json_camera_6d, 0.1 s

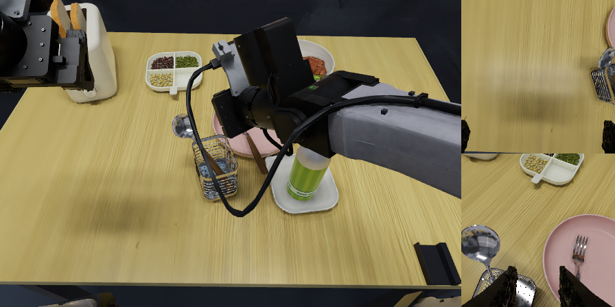R -6 -86 530, -41 -17 89, 85 -44 31, 32. L -230 -92 385, 0 16 99, 100 -2 0, 94. Camera 572, 0 -58 -81
{"right": {"position": [-0.006, -0.086, 0.530], "rotation": [-0.339, -0.884, -0.323, 0.845, -0.437, 0.309], "gripper": 0.032}, "left": {"position": [-0.230, -0.092, 0.385], "rotation": [-0.024, -0.986, 0.165, 1.000, -0.024, 0.001], "gripper": 0.094}}

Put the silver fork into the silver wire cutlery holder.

{"right": {"position": [0.014, -0.080, 0.556], "rotation": [-0.365, -0.931, -0.018, 0.887, -0.353, 0.297], "gripper": 0.033}, "left": {"position": [-0.230, -0.092, 0.385], "rotation": [-0.025, -0.986, 0.165, 1.000, -0.025, 0.001], "gripper": 0.094}}
